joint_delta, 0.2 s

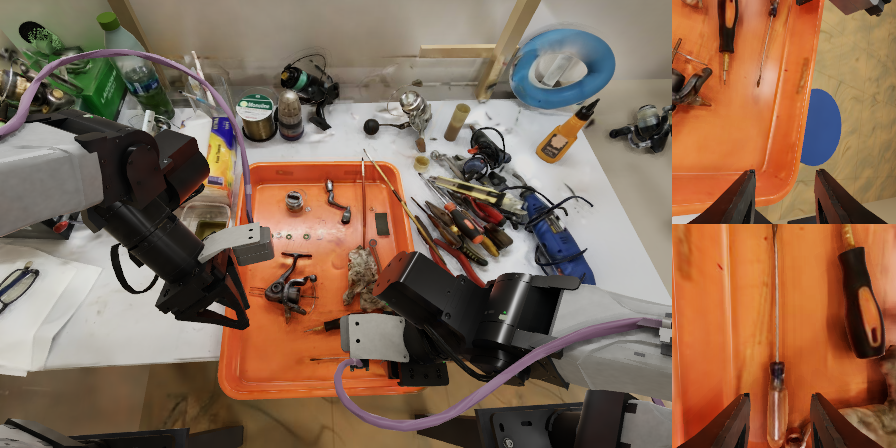R joints 56 80 35 -28 -10 -31, 121 -78 50, 1 34 -94, 100 -3 0, 30. L joints -23 96 63 -73 42 53, 166 116 139, -45 -53 -72, -78 -15 60, 30. Camera 55 13 567, 47 -5 -88, -6 -100 3

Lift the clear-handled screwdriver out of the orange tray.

R504511495515501504501 L500500500500500500501
